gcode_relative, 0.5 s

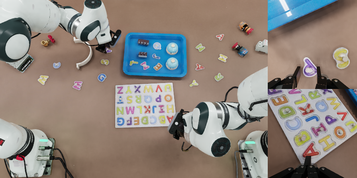R 102 -142 31, 42 27 -87, 85 -46 27, 0. L 519 213 17, -1 0 -100, -90 44 1, 37. Camera -110 23 1043, 35 3 -93, 1 -100 -3

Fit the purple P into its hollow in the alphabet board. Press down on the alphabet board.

T1 G91 G1 X0.4 Y-0.2 Z-2.4 A0.1 B0.2 C-0.2 S0.1
T2 G91 G1 X-0.7 Y0.0 Z3.4 A0.0 B-0.2 C0.6 S0.0
